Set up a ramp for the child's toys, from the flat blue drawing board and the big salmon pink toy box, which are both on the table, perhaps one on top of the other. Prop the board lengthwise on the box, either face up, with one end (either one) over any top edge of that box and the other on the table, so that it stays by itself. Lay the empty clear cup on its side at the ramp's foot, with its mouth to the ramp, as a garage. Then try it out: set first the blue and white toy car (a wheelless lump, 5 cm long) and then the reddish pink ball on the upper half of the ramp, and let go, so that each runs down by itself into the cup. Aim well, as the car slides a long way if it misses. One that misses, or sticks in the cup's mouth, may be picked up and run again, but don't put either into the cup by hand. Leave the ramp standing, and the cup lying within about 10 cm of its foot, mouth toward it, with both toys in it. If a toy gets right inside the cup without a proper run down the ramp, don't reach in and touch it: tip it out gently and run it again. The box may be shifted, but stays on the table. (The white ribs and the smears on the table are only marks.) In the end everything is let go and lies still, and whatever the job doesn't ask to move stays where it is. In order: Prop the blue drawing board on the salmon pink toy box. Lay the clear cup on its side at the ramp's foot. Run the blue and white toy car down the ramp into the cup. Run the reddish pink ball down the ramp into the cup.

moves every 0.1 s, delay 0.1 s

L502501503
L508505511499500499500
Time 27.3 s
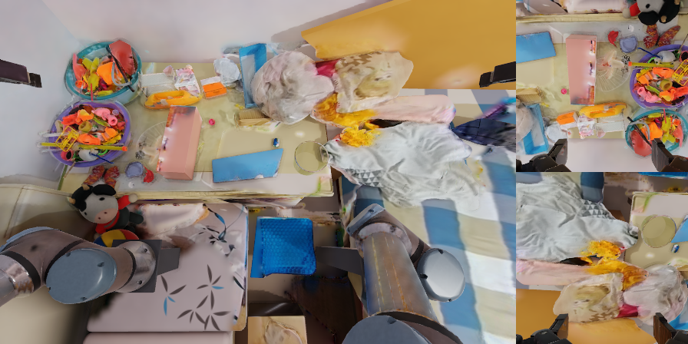C571 R620582327500586551400502496087 L383585325501587549400500501088

L517510523497500498500
L530519538496499498500
L543528552494499497500
L557539565492499496500
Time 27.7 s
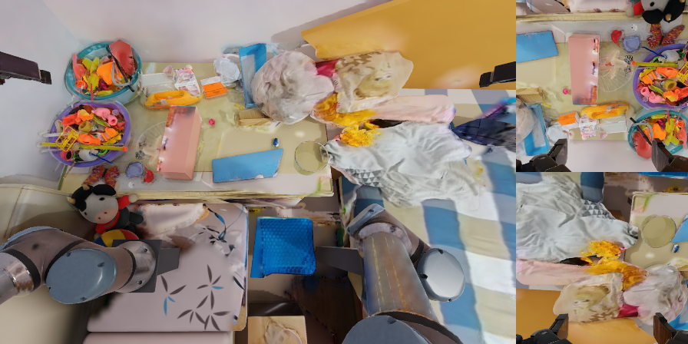C571 R620582327500586551400502496087 L386587330502588547400501501088

L571552575491498495500
L584567581489498495500
L569556564491498496500
L578568564490498497500
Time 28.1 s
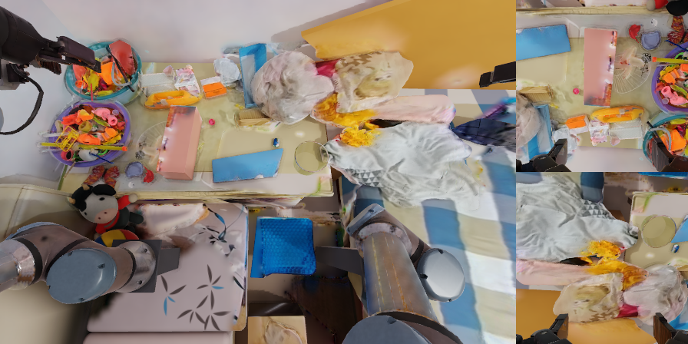C571 R620582327500586551400502496087 L402598347504591540400505499088

L587582563489497497500
L571569549491498498500
L582586550490497498500
L591603546489497498500
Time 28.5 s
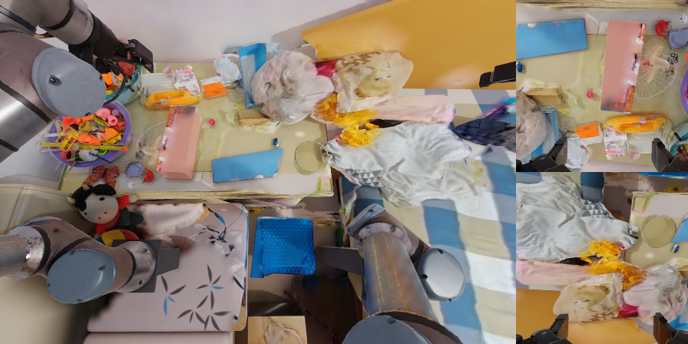C571 R620582327500586551400502496087 L420616362506594532400507497088

L574586535491497498500
L584604532490497499500
L562579521492498499500
L572599518491497500500
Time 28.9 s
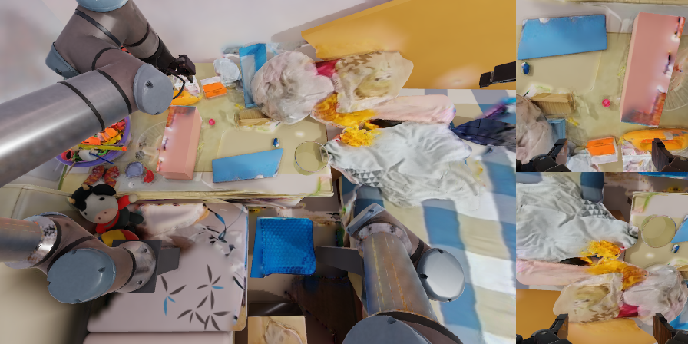C571 R620582327500586551400502496087 L439638371506597525401508494088

L580618511489496500500
L565599507491497501500
L570616500490496501500
L570626492490496502500
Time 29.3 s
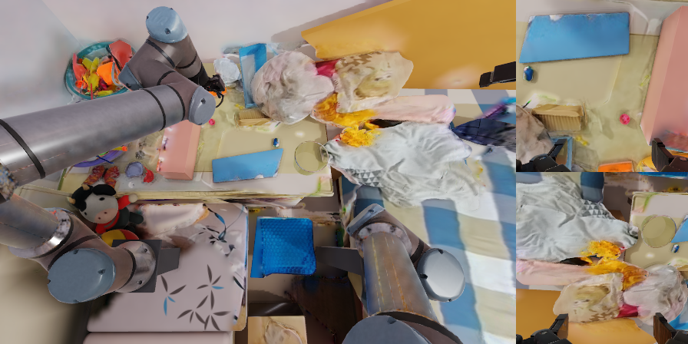C571 R620582327500586551400502496087 L456662375506598517401508490088

L555602491492497502500
L555612484492497502500
L551615477492497502500
L539591480494497502500
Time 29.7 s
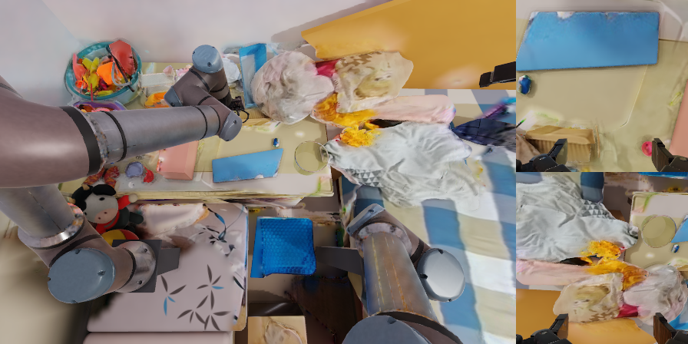C571 R620582327500586551400502496087 L471689373504599510401505487088

L536595475493497502500
L531592473494497503500
L528590471494497503500
L523580472495498503500
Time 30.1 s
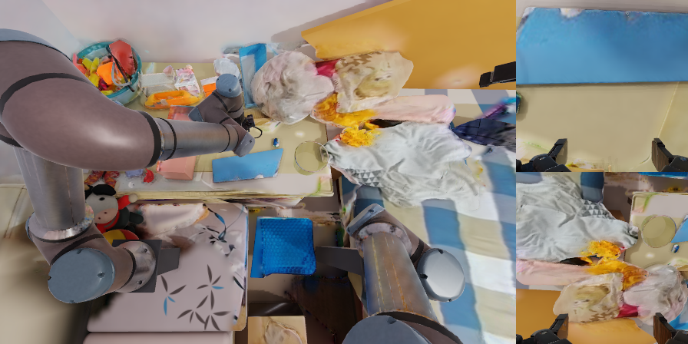C571 R620582327500586551400502496087 L480712367502600504401503484088

L517562478496498502500
L510541485497499501500
L506524491
L503513495
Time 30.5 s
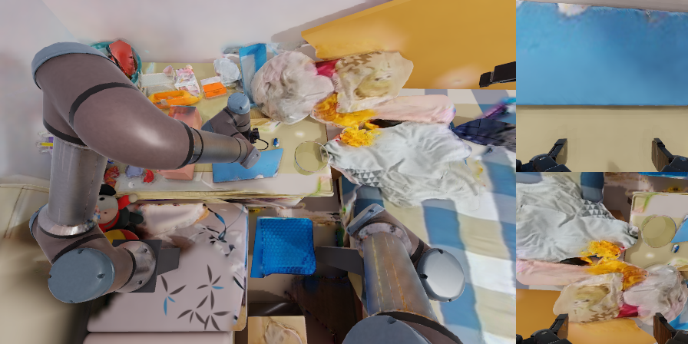C571 R620582327500586551400502496087 L484728362500600501402500482088

L502506497
L502503499
L501502499
hold
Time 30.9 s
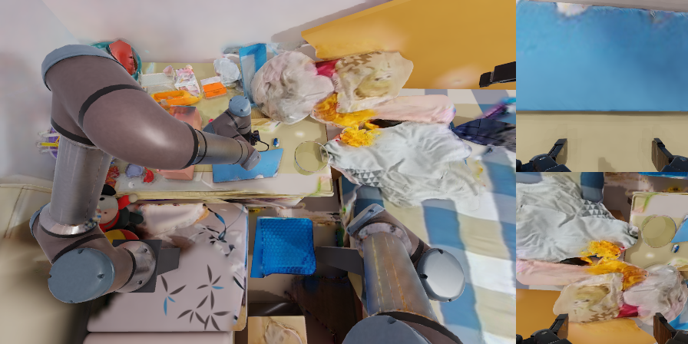C571 R620582327500586551400502496087 L485730361500600500402500482088

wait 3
L500505499
L500511498
L500517497
L499521496
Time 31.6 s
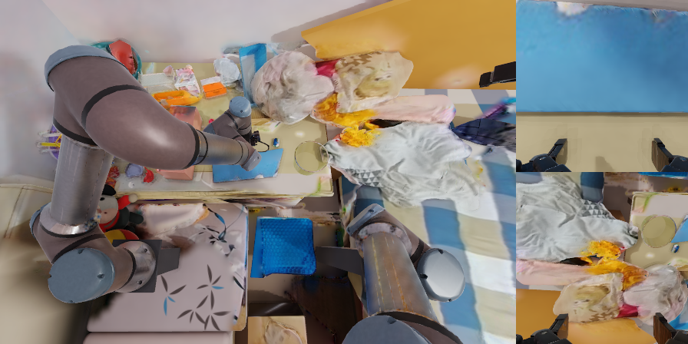C571 R620582327500586551400502496087 L485732361500600500402500482088

L499523496
L499520497
L499515497
L499510498
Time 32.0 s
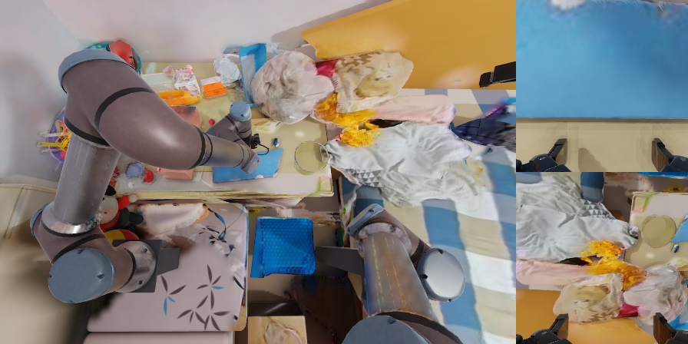C571 R620582327500586551400502496087 L485737360500600500402500482088

L500505493
L501503488
L501502482
L502501478500501500500
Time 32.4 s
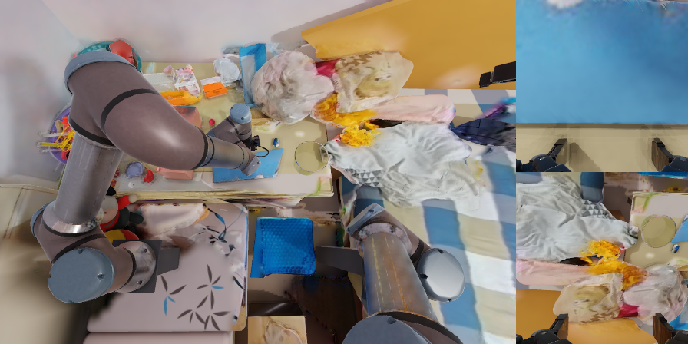C571 R620582327500586551400502496087 L485738358500600500402500482088

L502499477
L503498477
L503498476500502500500
L503498477
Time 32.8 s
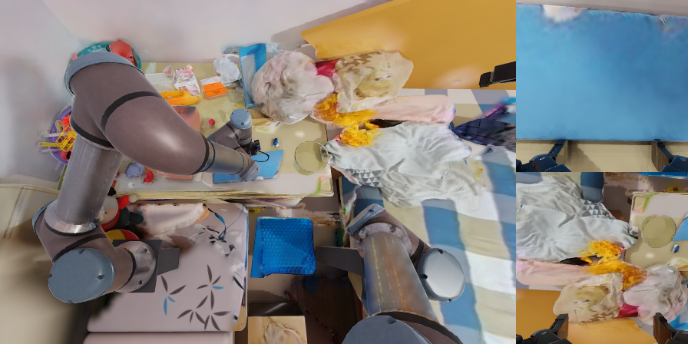C571 R620582327500586551400502496087 L486739353500600500401500483088

L503498476
L502498476500502500500
L502498476
L502498476500502500500
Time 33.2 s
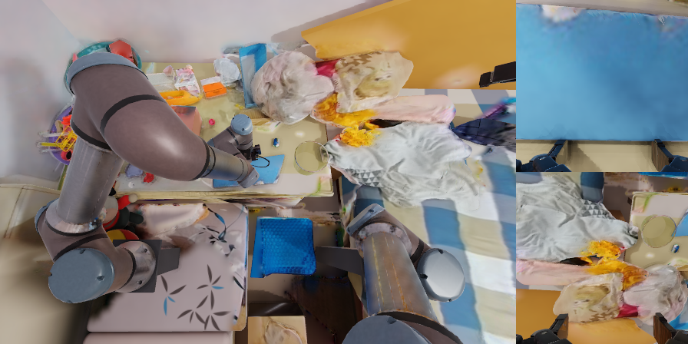C571 R620582327500586551400502496087 L486739347500600500401500485088

L502498476501502500500
L502498475501503500500
L502498475
L502498476
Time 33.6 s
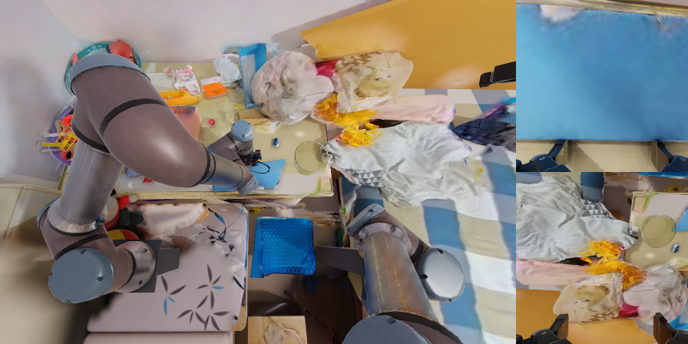C571 R620582327500586551400502496087 L487739341500600500401500486088

L502498476500502500500
L502498476
L502498477500502500500
L502498477
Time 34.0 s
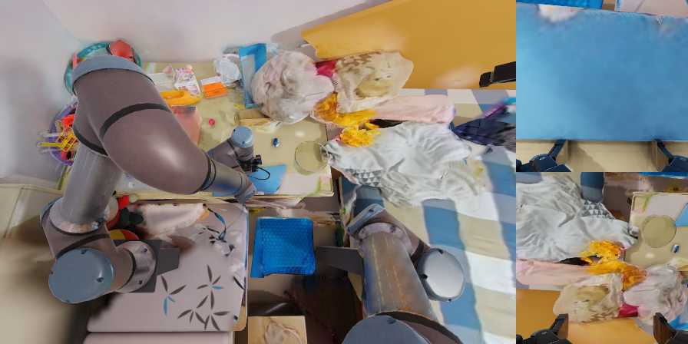C571 R620582327500586551400502496087 L487739335499600500401499488088

L502498478500502500500
L502498480
L501498481500502500500
L501498483
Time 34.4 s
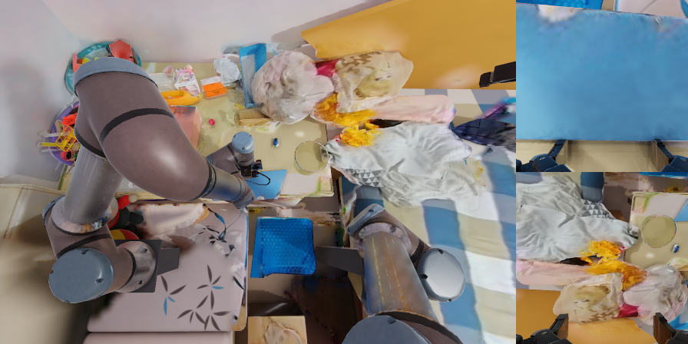C571 R620582327500586551400502496087 L488739330499600500401499490088

L501498485500502499500
L501499486
L501499488
L501499491
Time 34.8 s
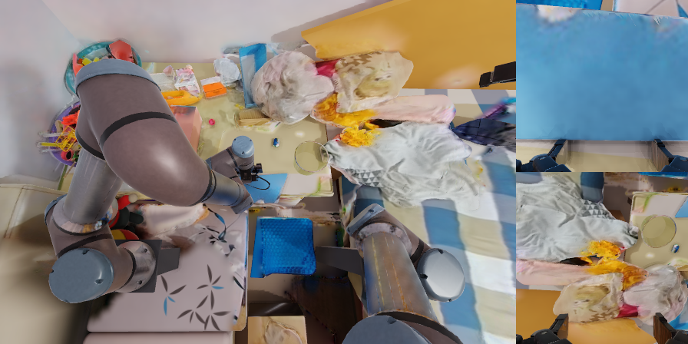C571 R620582327500586551400502496087 L488739326500600500400500491088

L501492495
L501486498
L501481501
L500479502
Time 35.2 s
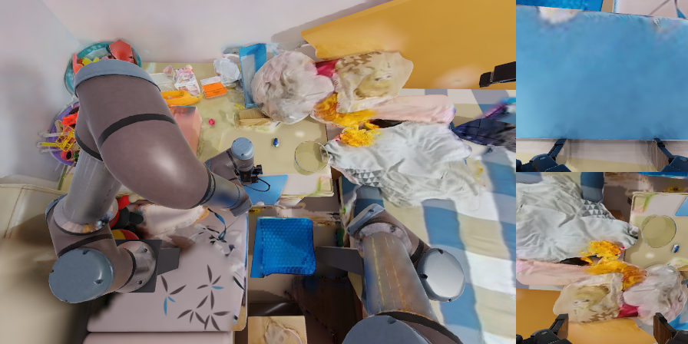C571 R620582327500586551400502496087 L488738325500600500400500492088

L500483502
L500488501
L499493501
L499496501
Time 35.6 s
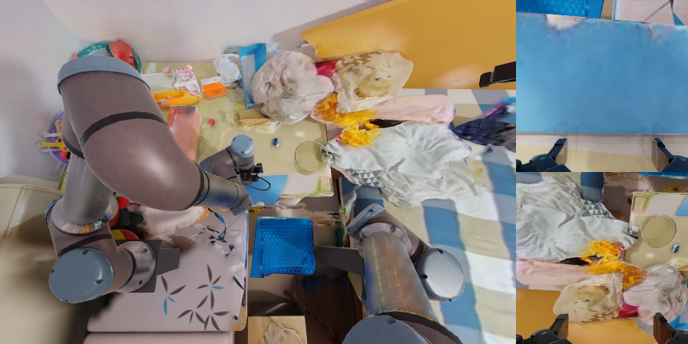C571 R620582327500586551400502496087 L488734325500600500400500492088

L499497501
L499498501
hold
hold
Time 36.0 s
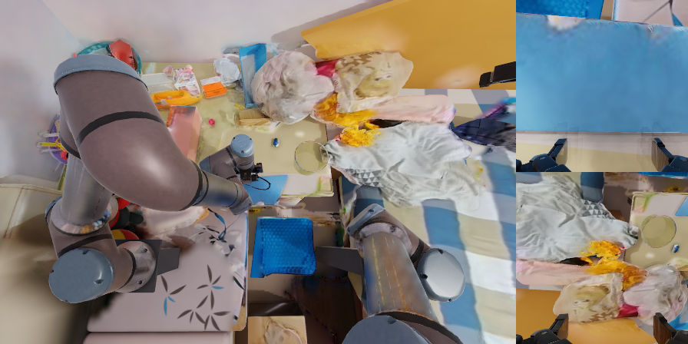C571 R620582327500586551400502496087 L488733325500600500400500492088

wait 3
L502499497500501501500
L508495491499501503500
L516488481499502506500
L525480470498503510500
L531470458498505514500
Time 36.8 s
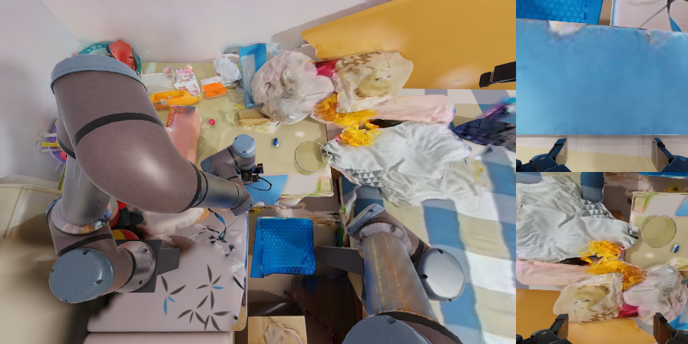C571 R620582327500586551400502496087 L489732323498600499400498492088

L535461447499506517500
L536452438500507519500
L533445433501507520500
L529440431502508520500
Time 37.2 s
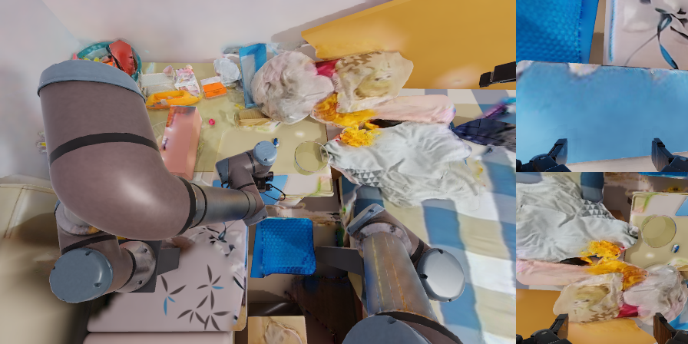C571 R620582327500586551400502496087 L497723311485599498401484497088

L523438433503508519500
L517441438504507518500
L512447447504506515500
L508459460504505511500
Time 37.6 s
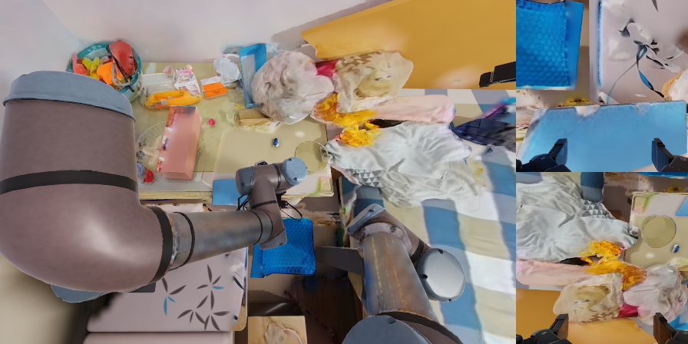C571 R620582327500586551400502496087 L503709296469595501405469503088

L505473474503503507500
L503484485502502504500
L502492492
L502496496
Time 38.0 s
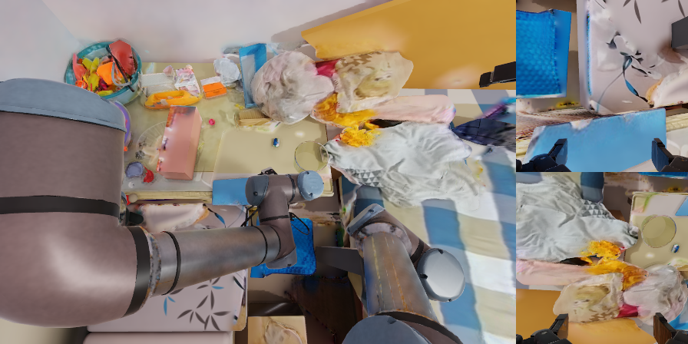C571 R620582327500586551400502496087 L504702288462592504408462505088

L501498498
L501499499
hold
hold
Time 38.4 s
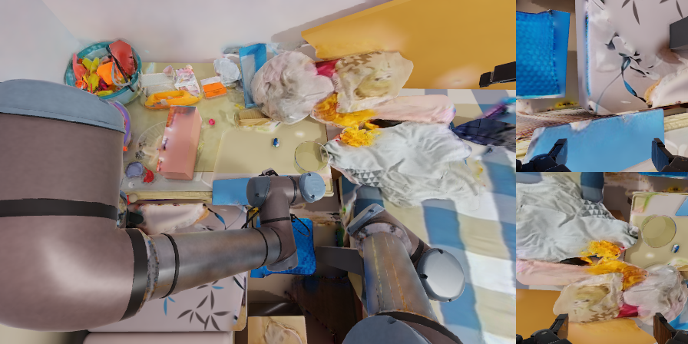C571 R620582327500586551400502496087 L505701287461592505408461505088

L497506499501502503500
L488521495505506510500
L473541491510513522500
L456561488517521534500
L443572489525531545500
L437574494531541552500
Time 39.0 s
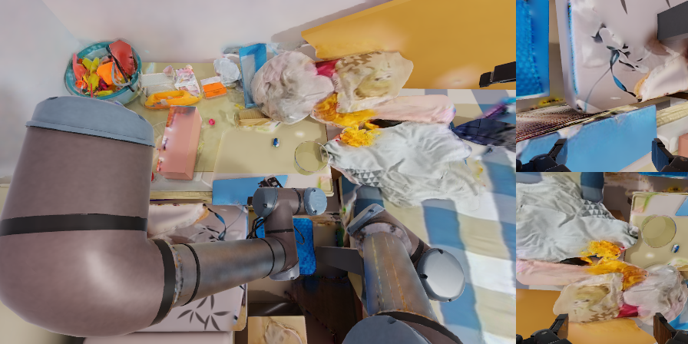C571 R620582327500586551400502496087 L499709285449584516416447510088

L439568500536549556500
L449558506537556557500
L463547509536559554500
L478538509532557549500
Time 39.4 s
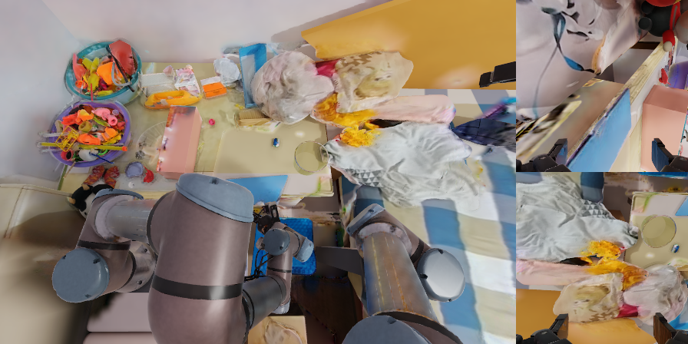C571 R620582327500586551400502496087 L485726284432546558454413515088

L490529507527551541500
L498521505520539531500
L500514503513526520500
L500509502507515512500
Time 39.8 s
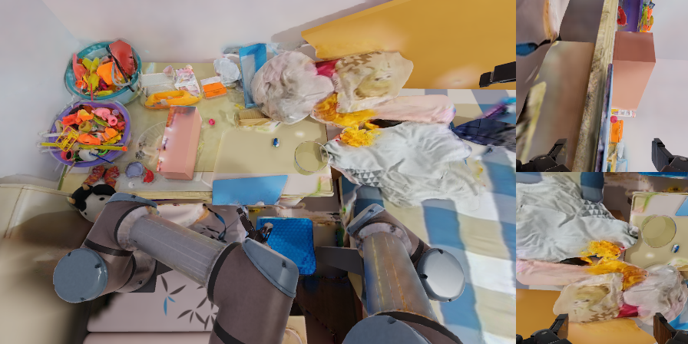C571 R620582327500586551400502496087 L481733286455507589492400504088

L499505501504508506500
L499503501502503503500
L498502501
L498501501
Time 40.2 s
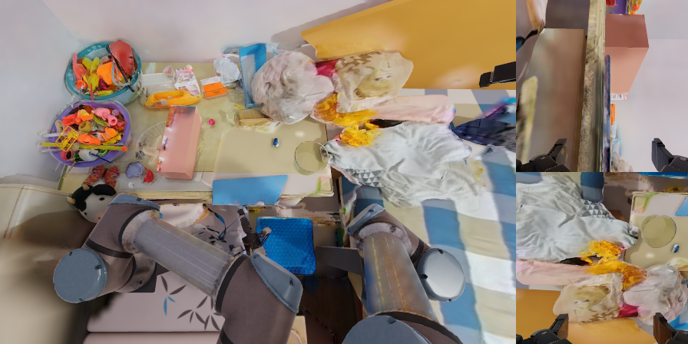C571 R620582327500586551400502496087 L481735286463500593499400500088

L498501501
hold
hold
hold
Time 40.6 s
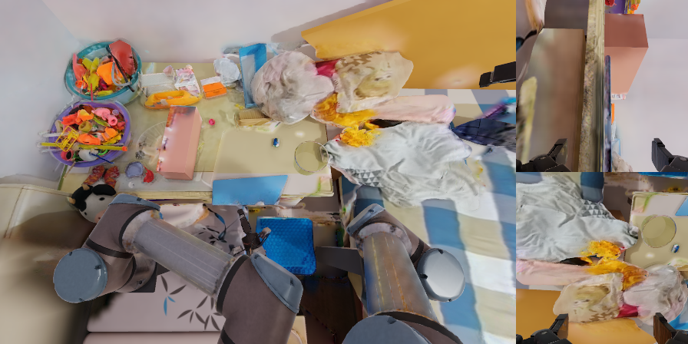C571 R620582327500586551400502496087 L481735286464499593500400499088

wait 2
L498500506499500500460
L496500510499500500460
L495500514499500500460
L495499516
